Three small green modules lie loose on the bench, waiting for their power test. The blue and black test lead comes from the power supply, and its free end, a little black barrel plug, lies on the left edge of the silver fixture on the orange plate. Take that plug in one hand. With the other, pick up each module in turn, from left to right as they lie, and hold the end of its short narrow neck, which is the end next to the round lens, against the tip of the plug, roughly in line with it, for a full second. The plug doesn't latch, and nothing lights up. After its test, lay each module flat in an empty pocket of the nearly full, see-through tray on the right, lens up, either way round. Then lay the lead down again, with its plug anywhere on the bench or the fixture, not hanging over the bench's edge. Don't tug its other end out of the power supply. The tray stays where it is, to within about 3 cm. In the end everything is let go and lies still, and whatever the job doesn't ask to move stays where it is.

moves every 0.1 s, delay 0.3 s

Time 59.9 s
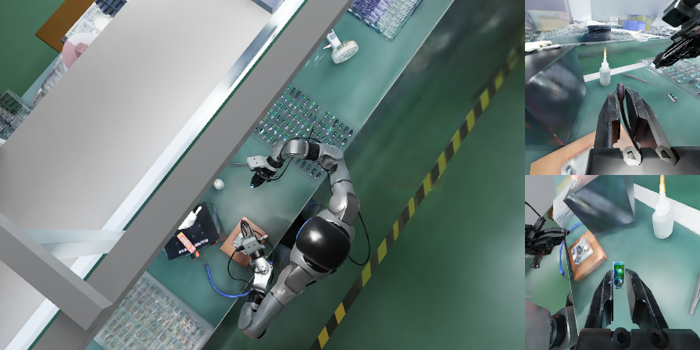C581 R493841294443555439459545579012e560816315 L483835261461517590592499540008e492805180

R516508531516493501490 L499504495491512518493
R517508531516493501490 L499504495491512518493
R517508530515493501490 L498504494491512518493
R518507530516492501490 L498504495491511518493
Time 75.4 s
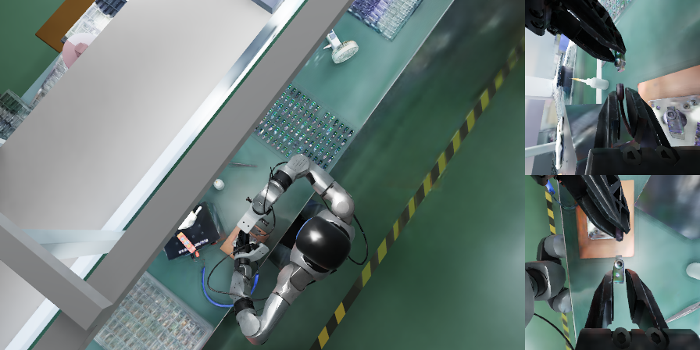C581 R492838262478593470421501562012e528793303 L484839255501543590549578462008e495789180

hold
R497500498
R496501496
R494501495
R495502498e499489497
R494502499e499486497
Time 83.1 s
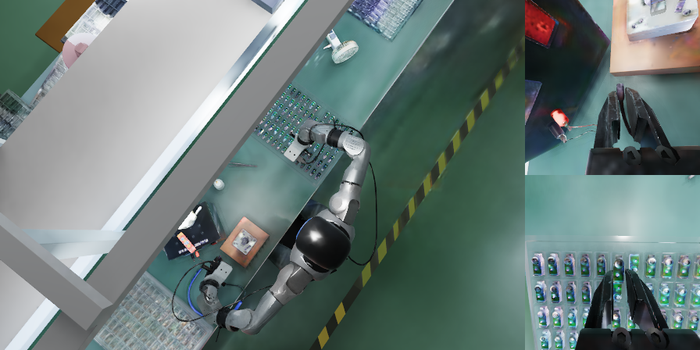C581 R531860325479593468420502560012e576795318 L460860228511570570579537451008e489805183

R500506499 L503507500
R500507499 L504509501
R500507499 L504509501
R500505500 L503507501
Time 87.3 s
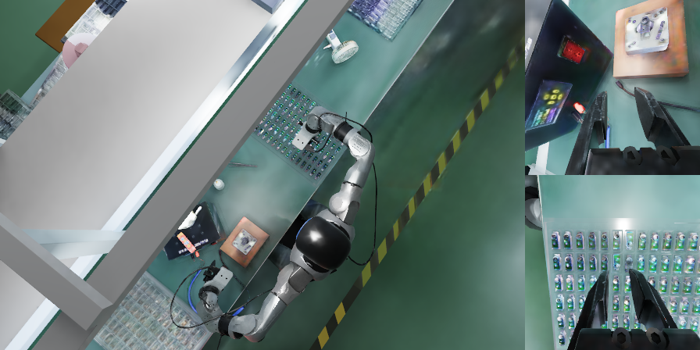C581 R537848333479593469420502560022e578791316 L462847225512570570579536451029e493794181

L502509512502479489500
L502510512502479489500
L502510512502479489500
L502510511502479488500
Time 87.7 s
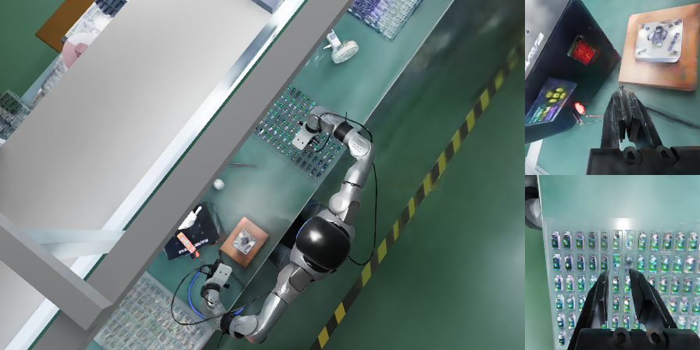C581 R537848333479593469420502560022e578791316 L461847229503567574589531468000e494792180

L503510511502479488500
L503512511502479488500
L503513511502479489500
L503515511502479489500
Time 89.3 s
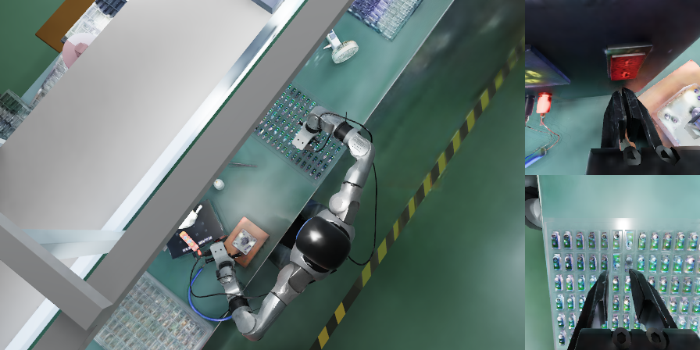C581 R537848333479593469420502560022e578791316 L460858244474567570593498537000e492796181

L501491526505500503500
L501489528506501503500
L501489527506501503500
L500489527506500503500
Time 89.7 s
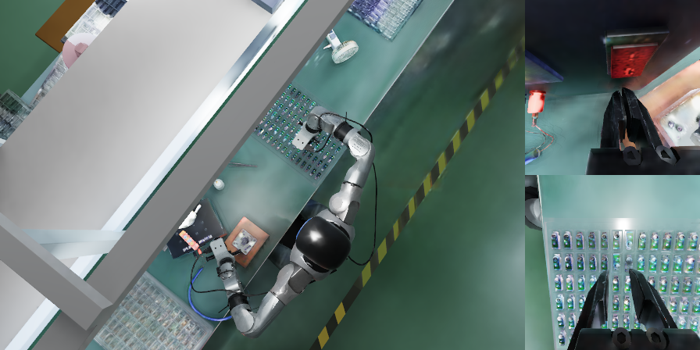C581 R537848333479593469420502560022e578791316 L460860247472569566592498540000e490799182

L500488527506500503500
L500488527505500503500
L500488526505500503500
L499488521505501503500
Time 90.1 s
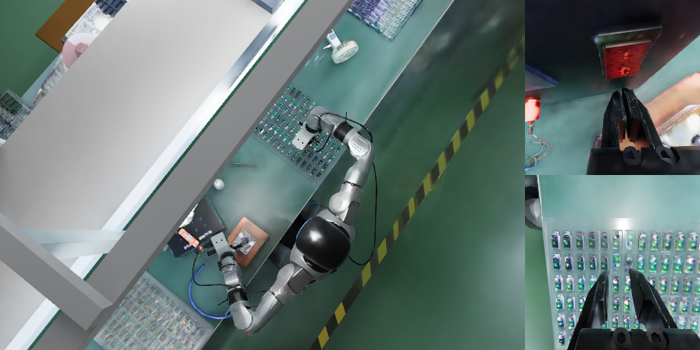C581 R537848333479593469420502560022e578791316 L461860251471569566591498542000e488802184

L499488520505501504500e497511504
L498488520505501504500e497511505
L497487521506500504500
L497487520505500504500
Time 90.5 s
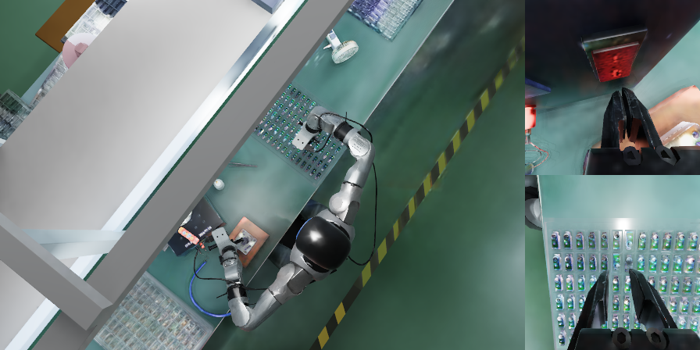C581 R537848333479593469420502560022e578791316 L462860256471570566590497543000e487805186

L497487520505500504500
L496487520505500504500
L496487517505500504500
L496487514505501504500
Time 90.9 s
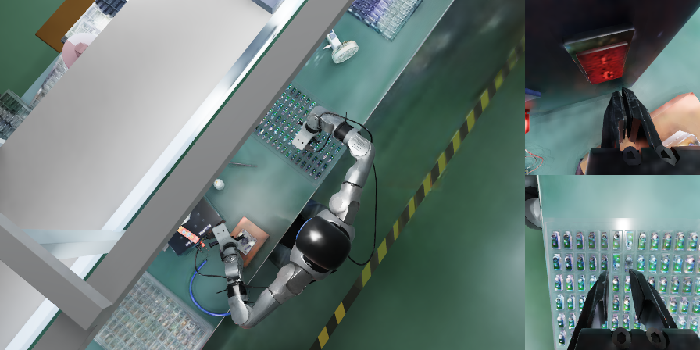C581 R537848333479593469420502560022e578791316 L462860258470570565590498544000e486807187

L496488512505501504500
L496488512505501504500
L496488512505501504500
L496487512506501504500
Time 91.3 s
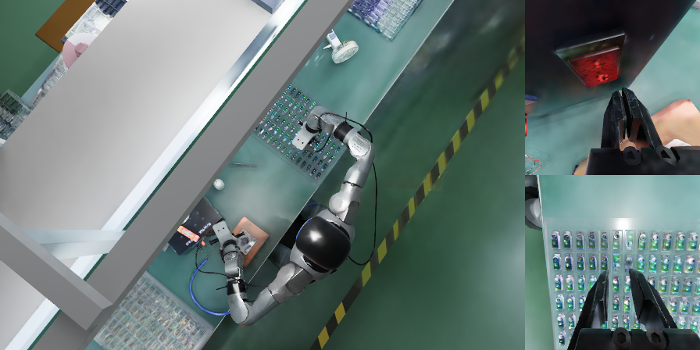C581 R537848333479593469420502560022e578791316 L462860260470570565590497544000e486807187

L496487512506501504500
L496487512506501504500
L496488512506501504500
L499483503506500505500
L502479494506499505500
L503477485506498505500
L505482479505498503500
L500481476507496504500
L495479475508495505500
L495483484508497504500
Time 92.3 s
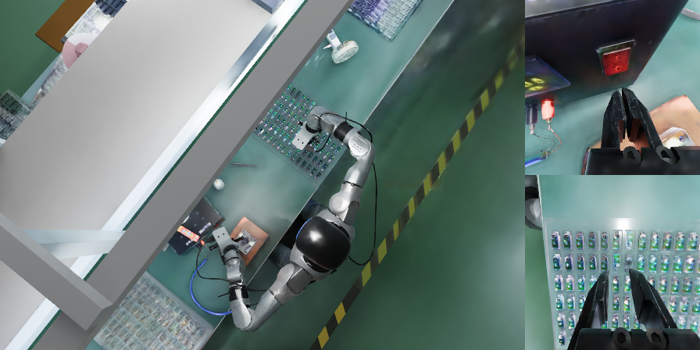C581 R537848333479593469420502560022e578791316 L461855253463565566587500549000e489801184

L492488483507496503500
L487491478507495503500
L485493476505494504500
L481497477506494504500
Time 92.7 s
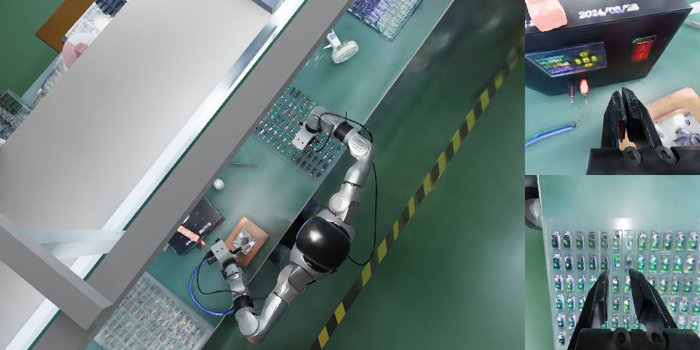C581 R537848333479593469420502560022e578791316 L458848245456558568584501554000e494791180

L477500475506493504500
L477502476504493503500
L477504476504493503500
L475506475505492503500
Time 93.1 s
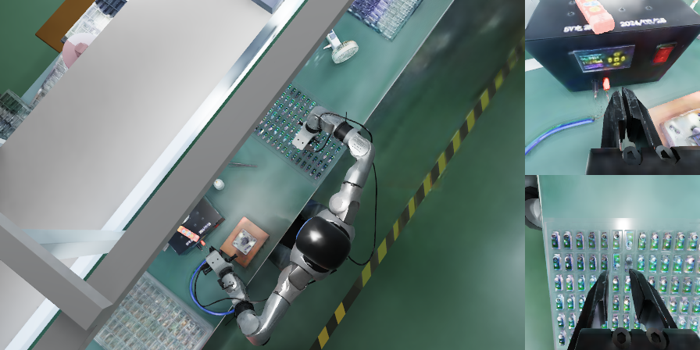C581 R537848333479593469420502560022e578791316 L450846234445550567578501563000e495789180

L476506477504493503500
L473506479504492504500
L469508480504492504500
L478507486503494503500
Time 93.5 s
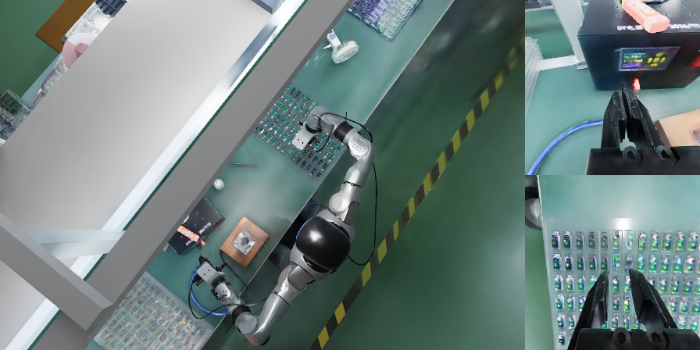C581 R537848333479593469420502560022e578791316 L440847227437543565572500570000e494793180

L475506493502494503500
L474507501503494504500
L478507502502495503500
L481506502500496503500
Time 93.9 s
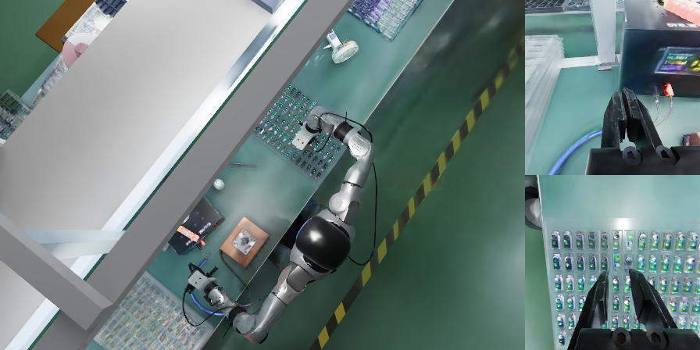C581 R537848333479593469420502560022e578791316 L431849223430537561565499576000e493799180

L483506505500497502500e498520503
L485507508501498502500e498521504
L488502504
L490500505
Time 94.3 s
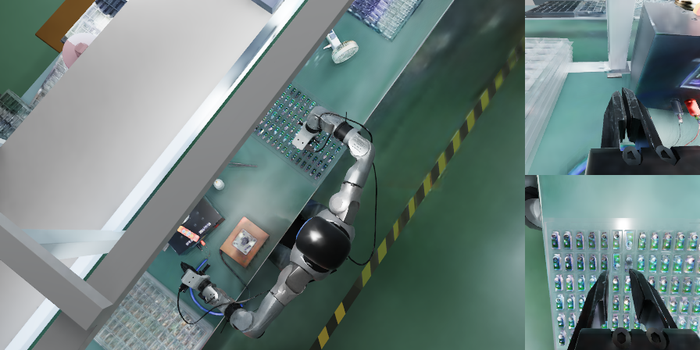C581 R537848333479593469420502560022e578791316 L425851225426534558561497579000e491805181

L493502507
L494503508499500501500
L495503507
L495503507
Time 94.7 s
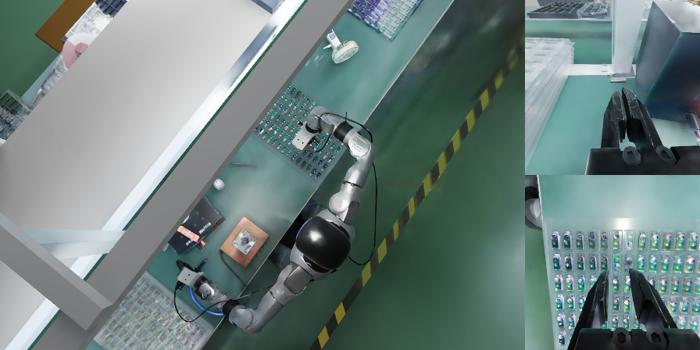C581 R537848333479593469420502560022e578791316 L421852226424533557559497580000e490810183

L495503507
L497503505
L500502504
L501502503
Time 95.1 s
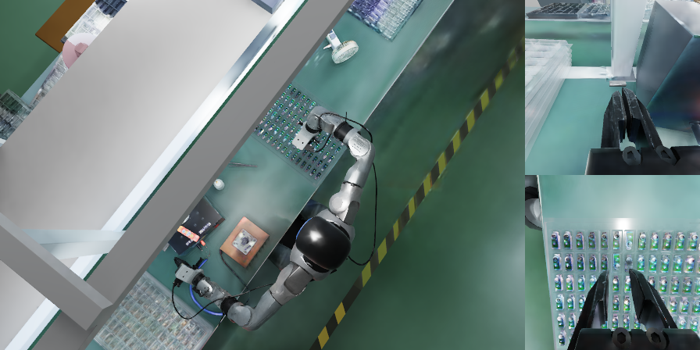C581 R537848333479593469420502560022e578791316 L419853228424532556559497581000e489812184

L501501504
L501501504
L502501503
L501501502
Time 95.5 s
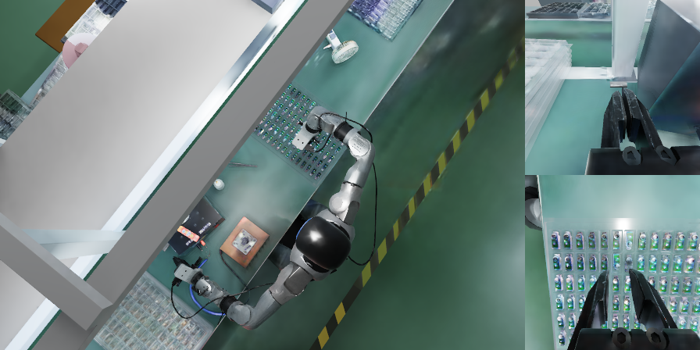C581 R537848333479593469420502560022e578791316 L419853229424532556559497581000e489812185

hold
hold
hold
hold
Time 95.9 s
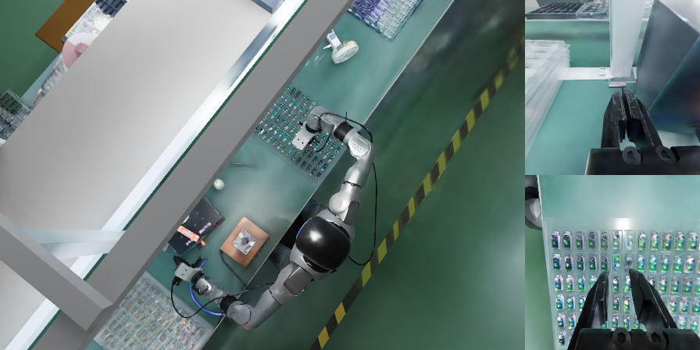C581 R537848333479593469420502560022e578791316 L419853229424533557560498580000e489813185

L502500503
L505500506
L507500509
L509500509
L510499507
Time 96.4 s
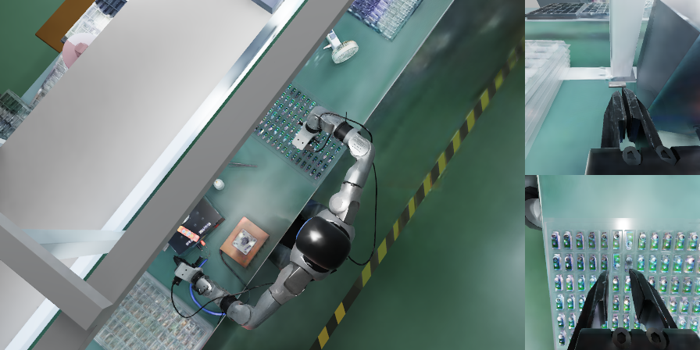C581 R537848333479593469420502560022e578791316 L420853230424533556559498581000e489812185

L513500509
L516500512
L518500515502504500500
L520501517502505500500
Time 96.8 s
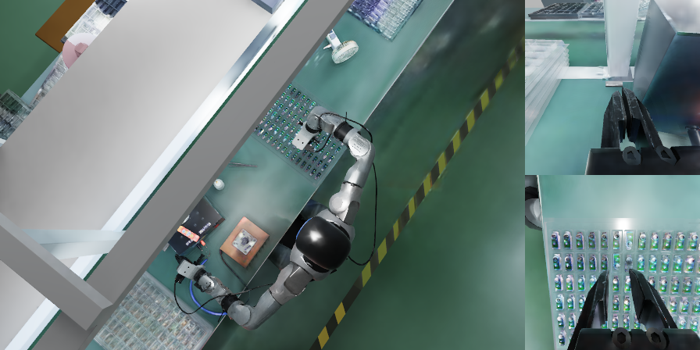C581 R537848333479593469420502560022e578791316 L421853230421533552556501583000e489812184

L521501521503506499500
L522501523503507498500
L522501524504508498500
L522501525504509498500
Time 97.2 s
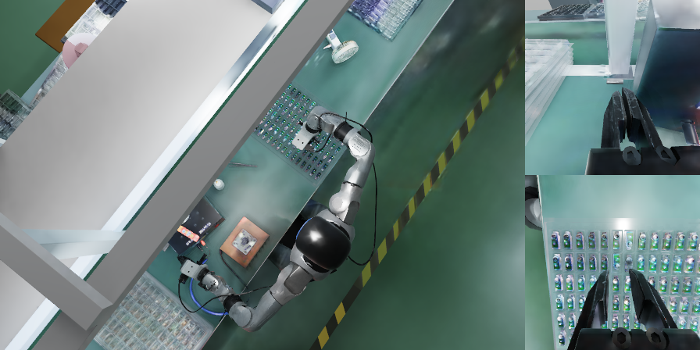C581 R537848333479593469420502560022e578791316 L423853230419533548552503585000e490811183

L522501525504509498500
L522500525504510498500
L522500526504510498500
L519500524504509499500
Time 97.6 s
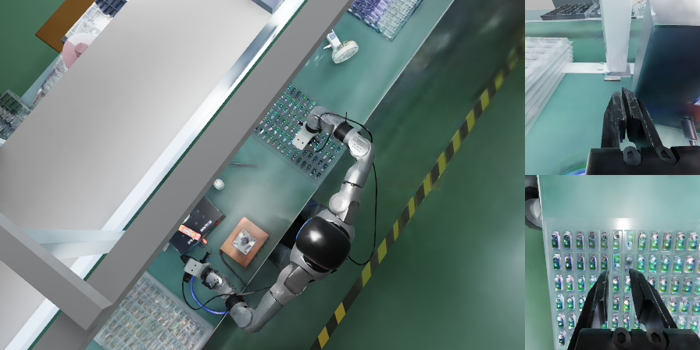C581 R537848333479593469420502560022e578791316 L426853231418533547551503586000e490810183

L517500523505509499500
L515499521505509498500
L514499521505509498500
L514500521505509498500
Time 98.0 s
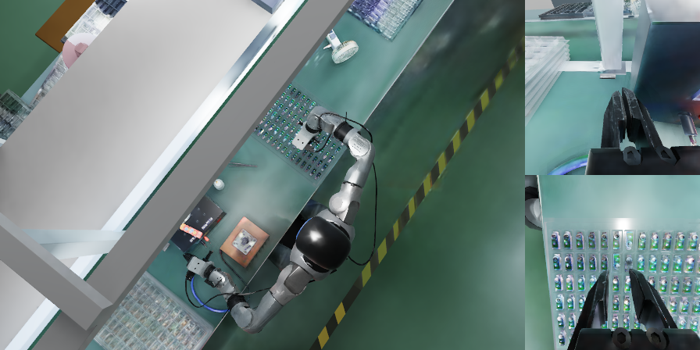C581 R537848333479593469420502560022e578791316 L428853232418533547551504586000e491810182

L513499520505509498500
L513499520505509498500
L513500520505509498500
L513499520505509498500
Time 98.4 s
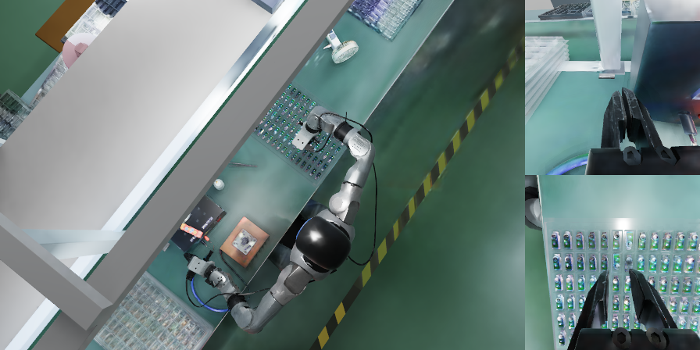C581 R537848333479593469420502560022e578791316 L428853232419533548552503586000e491810182

L516499522505509498500
L518499523505509498500
L520499525505509498500
L521499525504509499500
L521499525504509499500
L521499525504509499500
L519499524505509498500
L516498522505509498500
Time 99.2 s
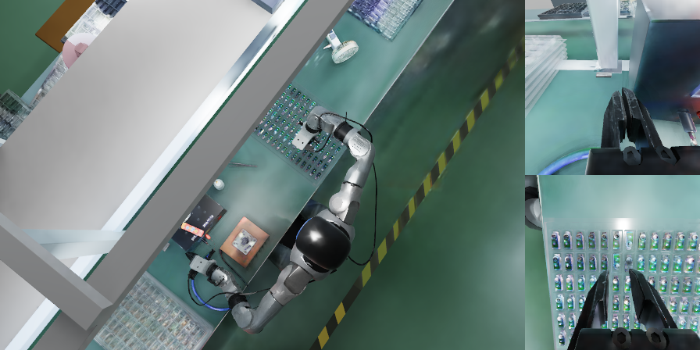C581 R537848333479592469420502560022e578791316 L431854233418533547551504586000e491810182

L515498521505509498500
L514498521505509498500
L513498520505509498500
L513498520505509498500
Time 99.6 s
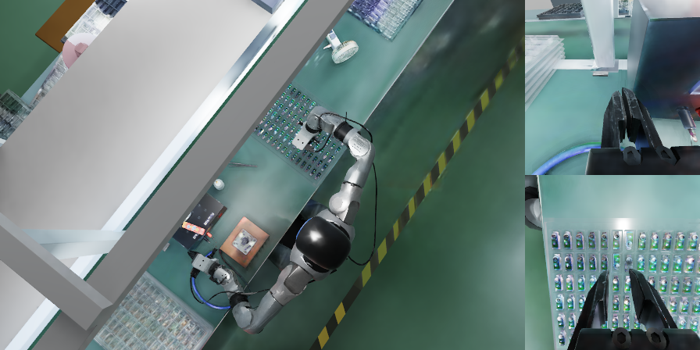C581 R537848333479593469420502560022e578791316 L432854234419533547551504586000e491810182

L513498520505509498500
L513498520505509499500
L510498514505509498500
L506498508505509499500
L503498504505508498500
L500497500504506499500
L499497498503503499500
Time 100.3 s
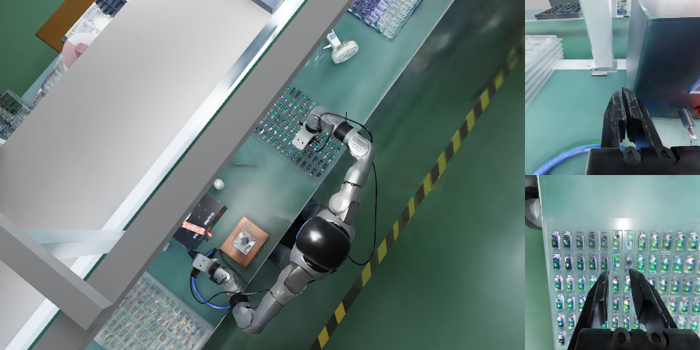C581 R537848333479592469420502560022e578791316 L432854234421533552555502583000e491810182

L499497498
L497498495
L496499492
L496499491
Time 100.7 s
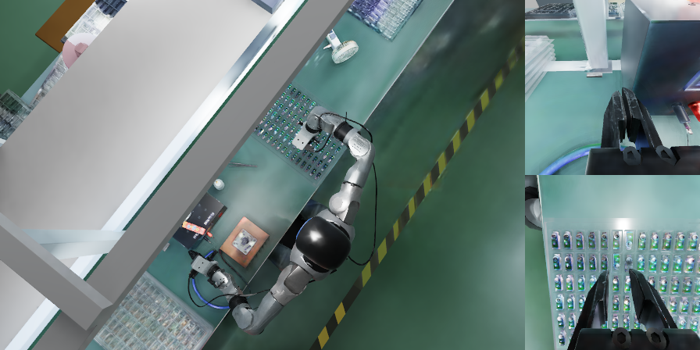C581 R537848333479592469420502560022e578791316 L432853235424532556559499581000e491809182

L496499491
L496499492
L497499494
L499500496
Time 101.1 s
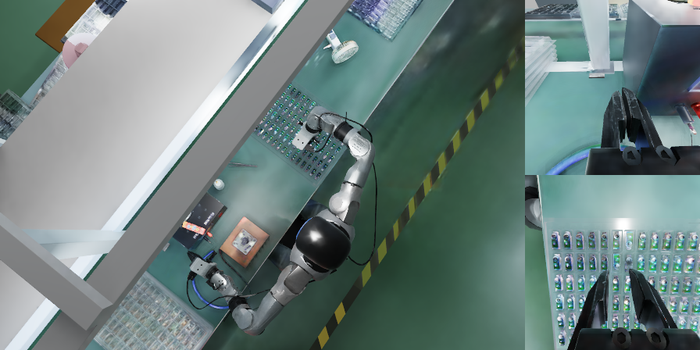C581 R537848333479592469420502560022e578791316 L431853233424532557559499580000e491809181

L500500497
L500500498
L500500498
L500500498
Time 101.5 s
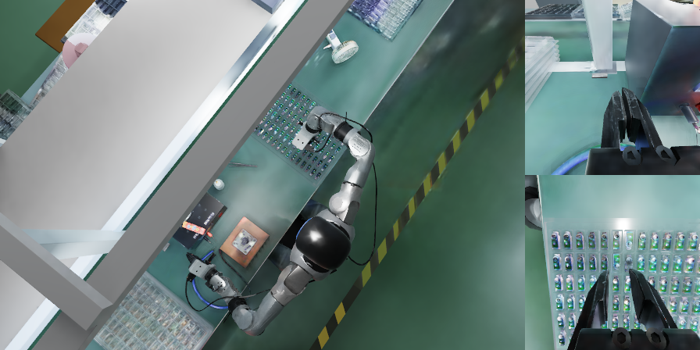C581 R537848333479593469420502560022e578791316 L431853232424532557559499581000e492809181

hold
hold
hold
hold
L507494492497504498530
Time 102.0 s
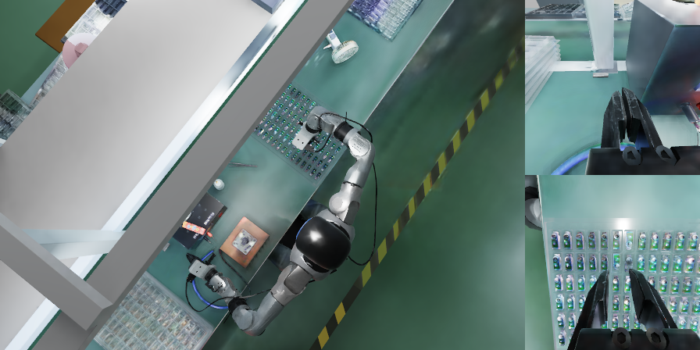C581 R537848333479592469420502560022e578791316 L431853231424532556559498581000e492806181

L515488485495507496530
L520485483494510494520
L523485487496511492500
L523485487495511491500
L524487486493512490500
L523488485492512489500
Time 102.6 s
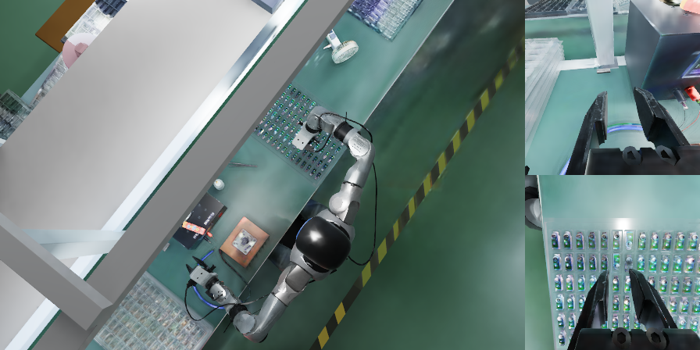C581 R537848333479593469420502560022e578791316 L437846225433542562569502573029e494793180

L523488483492512489500
L523489482491512489500
L523490480491512489500
L515497484493506491500
